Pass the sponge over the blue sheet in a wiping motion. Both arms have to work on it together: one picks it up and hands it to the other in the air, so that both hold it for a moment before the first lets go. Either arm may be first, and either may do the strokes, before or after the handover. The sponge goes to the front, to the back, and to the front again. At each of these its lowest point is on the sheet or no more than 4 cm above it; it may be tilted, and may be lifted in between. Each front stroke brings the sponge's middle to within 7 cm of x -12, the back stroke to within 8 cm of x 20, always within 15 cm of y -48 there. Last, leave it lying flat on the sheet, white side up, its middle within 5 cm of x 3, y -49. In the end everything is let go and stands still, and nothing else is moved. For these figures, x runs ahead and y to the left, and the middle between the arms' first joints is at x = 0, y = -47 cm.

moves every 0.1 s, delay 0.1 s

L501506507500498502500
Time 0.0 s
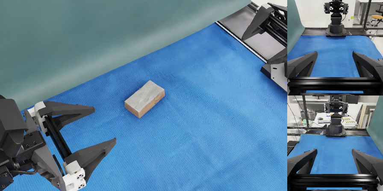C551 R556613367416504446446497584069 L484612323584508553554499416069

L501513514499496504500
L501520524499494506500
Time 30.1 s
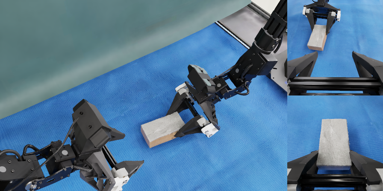C551 R515679364420550467462501593046 L495646330574550546553499415068

R478505537501510499490
R479506537501510498490
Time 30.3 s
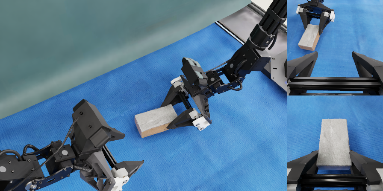C551 R511678370418549472468501595046 L495646330574550546553499415068

R479506536500510498490
R481507533500509498490
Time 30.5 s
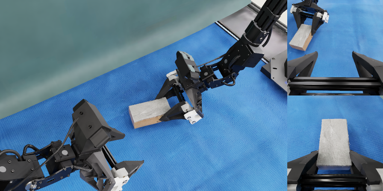C551 R507678376416550477474501597046 L495646330574550546553499416068

R482506530501508499490
R496506509501502499490
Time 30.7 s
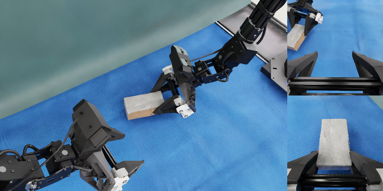C551 R503678382415550482479501598046 L495646330574550546553499416068

R508506490500497499490
R518506473500493498490
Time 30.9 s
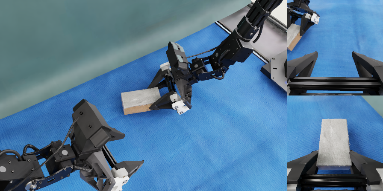C551 R502678384415549483481501598046 L495646330574550546553499416068

R525506464500490498490
R528505461500489498490
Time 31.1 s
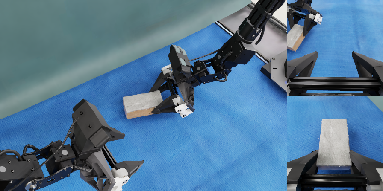C551 R504679380416550480477501597046 L495646330574550546554499416068

R528502463500489499490
R527501464500489499490
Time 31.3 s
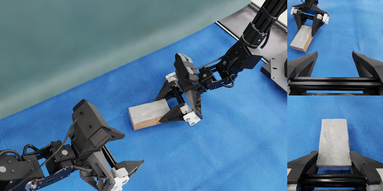C551 R509680373418551475471501596046 L495646330574550546554499416068

R527500464500489500490
R527499464500489500490
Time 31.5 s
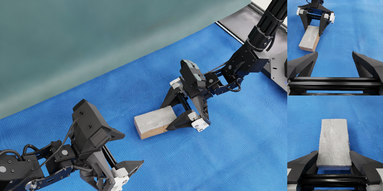C551 R513680367419551470465500594046 L495646330574550546554499416068

R527500464499489499490
R527500464499489499490
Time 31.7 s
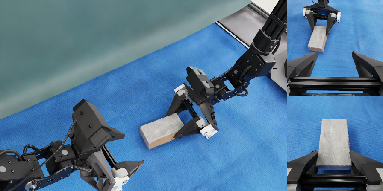C551 R517680360421551464459500591046 L495646330574550546554499416068

R527500465500489499490
R527500465500489499490
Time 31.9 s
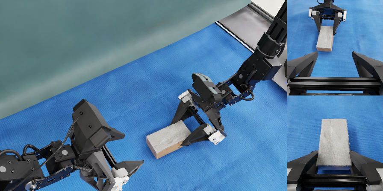C551 R521680354424551459453501588046 L495646330574550546554499416068

R527500465500489500490
R528501466500489499490
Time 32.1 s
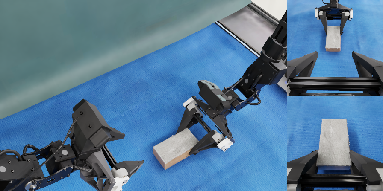C551 R524680348427550454447500585046 L495646330574550546554499416068

R527501466500489499490
R527501466500489499490
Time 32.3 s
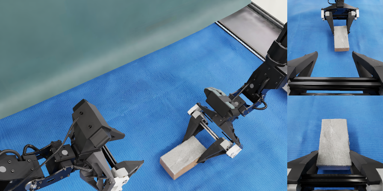C551 R529680342430550450442500581046 L495646330574550546554499416068

R526501465500489499490
R524501467500490499490
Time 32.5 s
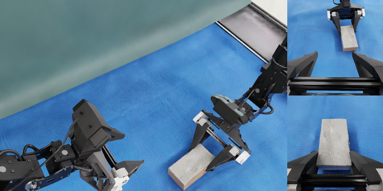C551 R533680336433551445437500577046 L495646330574550546554499416068

R522501469500491499490
R508501490500497499490
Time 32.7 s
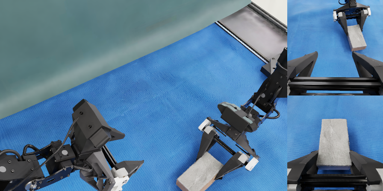C551 R537679330437550441432500573046 L495646330574550546554499416068

R495502511500503499490
R484502528500508499490
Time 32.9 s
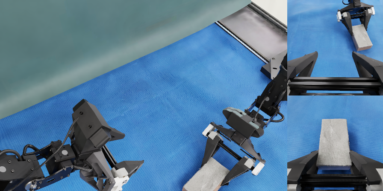C551 R539679328438550440430500572046 L495646330574550546554499416068

R479503537500511499490
R480503541500512499490
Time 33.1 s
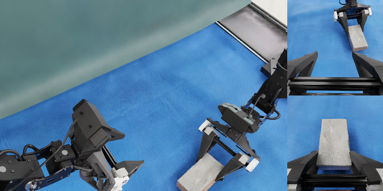C551 R535679332435550443434500575046 L495646330574550546554499416068

R482503539500511499490
R489502527500508499490
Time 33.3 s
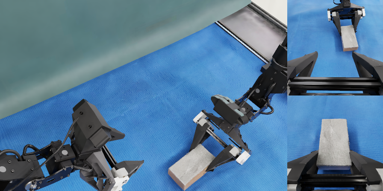C551 R531680339432550447439500579046 L495646330574550546554499416068

R491502523500507499490
R492502521500506499490
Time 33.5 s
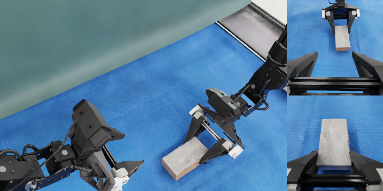C551 R528680343429550451443501582046 L495646330574550546554499416068

R492503523500506499490
R493503521500505499490
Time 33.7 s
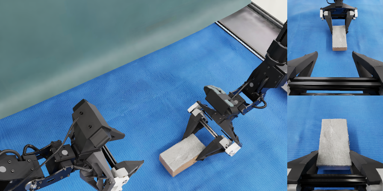C551 R527680346428550453446501584046 L495646330574550546554499416068

R496504517500504499490
R497504514501504499490
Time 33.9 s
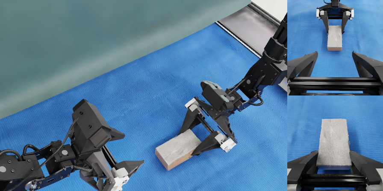C551 R525680349426550455448501585046 L495646330574550546554499416068

R499505512501503498490
R499505512501503498490
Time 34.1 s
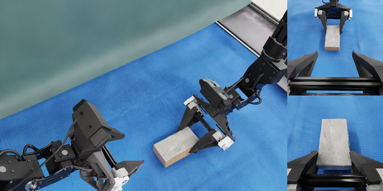C551 R524680351425549456450501586046 L495646330574550546554499416068

R498505512501503498490
R498505512500503499490
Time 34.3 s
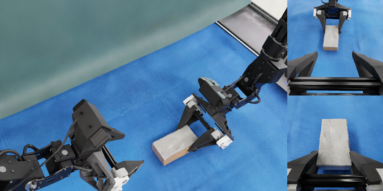C551 R523680352425550457451501587046 L495646330574550546554499416068

R499505510
R501506508
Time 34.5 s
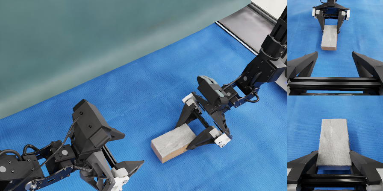C551 R522679353424549458452501588046 L495646330574550546554499416068

R503508506
R504508505501501497490
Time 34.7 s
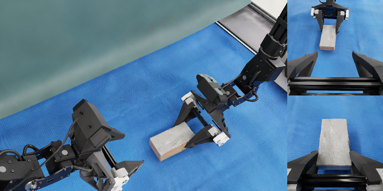C551 R522679354423548458453501588046 L495646330574550546554499416068

R505508505501501497490
R505508504501501497490
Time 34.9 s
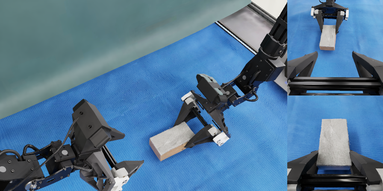C551 R522679354423549458453501588046 L495646330574550546554499416068

R505508503
R504507503
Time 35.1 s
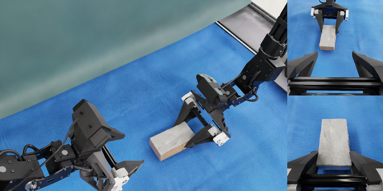C551 R522679354423549459453501588046 L495646330574550546554499416068

R503505502
R502503502
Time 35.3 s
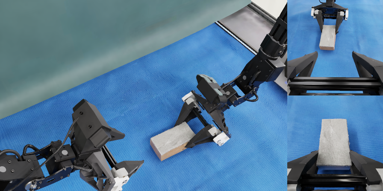C551 R522680355424550459453501588046 L495646330574550546554499416068

R501502501
hold
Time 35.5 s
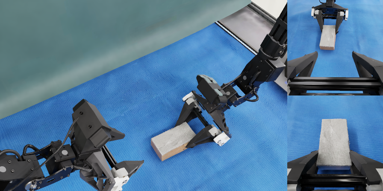C551 R523681355424550459453501588046 L495646330574550546554499416068

hold
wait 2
R500500500500500500523
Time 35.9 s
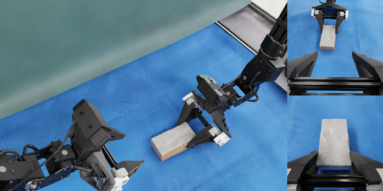C551 R523681355424551459453501588046 L495646330574550546554499416068

R500500500500500500523
R500500500500500500516
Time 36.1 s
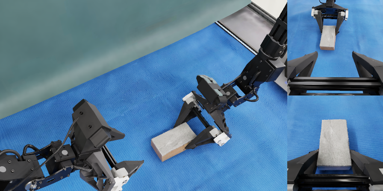C551 R523681355424551459453501588059 L495646330574550546554499416068

hold
hold
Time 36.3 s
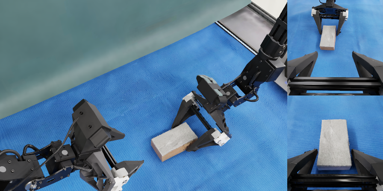C551 R523681355424551459453501588068 L495646330574550546554499416068

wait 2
R504494503
R510488505
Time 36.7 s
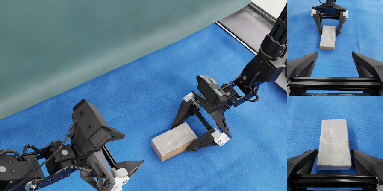C551 R523681355424551459453501588068 L495646330574550546554499416068

R515478509
R518469510
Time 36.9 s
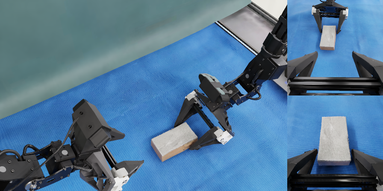C551 R525680356425552460454501589068 L495646330574550546554499416068

R520467511
R521467511
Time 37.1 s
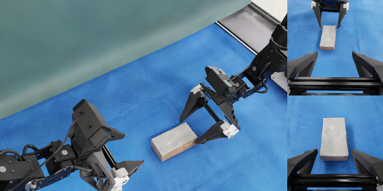C551 R529675358424552460454501589068 L495646330574550546554499416068

R520471510
R518475509
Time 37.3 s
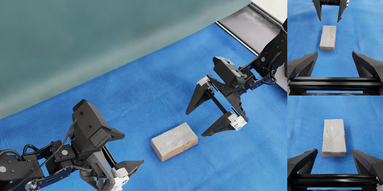C551 R532670360424551460454501589068 L495646330574550546554499416068

R511484504
R505492501
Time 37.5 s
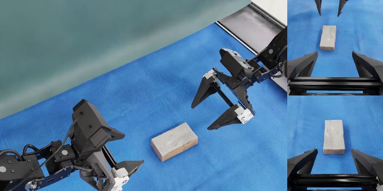C551 R535666362424551460454502589068 L495646330574550546554499416068

R502496499
R501497498
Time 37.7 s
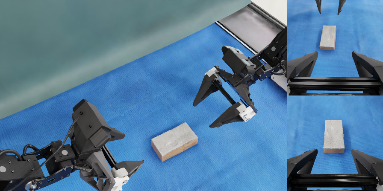C551 R536665363424551460455502589068 L495646330574550546554499416068

R500497498
R500498498
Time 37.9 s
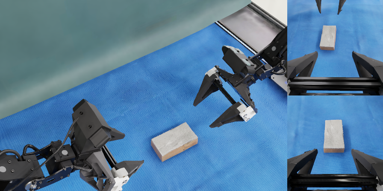C551 R536665363424551460455502589068 L495646330574550546554499416068

R500498498
R500498498
hold
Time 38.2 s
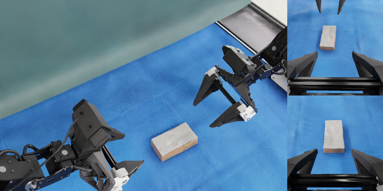C551 R536665363424551460454502589068 L495646330574550546554499416068

hold
hold
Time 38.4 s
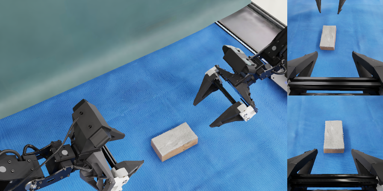C551 R536665363424551460454501589068 L495646330574550546554499416068

hold
hold
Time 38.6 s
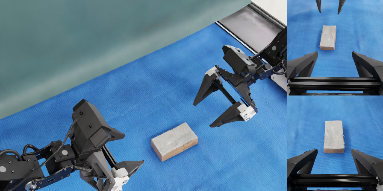C551 R536665363424551460454501589068 L495646330574550546554499416068

hold
hold
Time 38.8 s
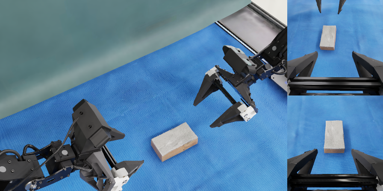C551 R536665362424551460454501589068 L495646330574550546554499416068

hold
hold
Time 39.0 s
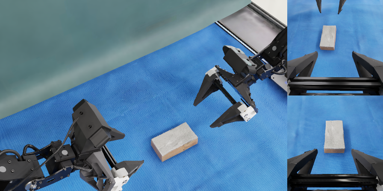C551 R536665362424551460454501589068 L495646330574550546554499416068

hold
hold
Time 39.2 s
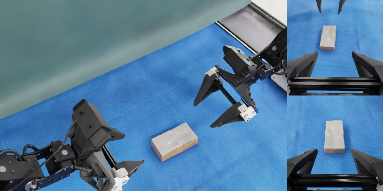C551 R536665362424551460454501589068 L495646330574550546554499416068

hold
hold
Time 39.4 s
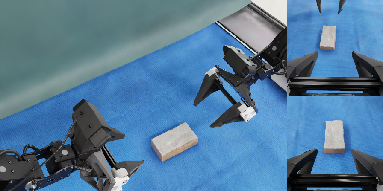C551 R536665362424551460454501589068 L495646330574550546554499416068

done
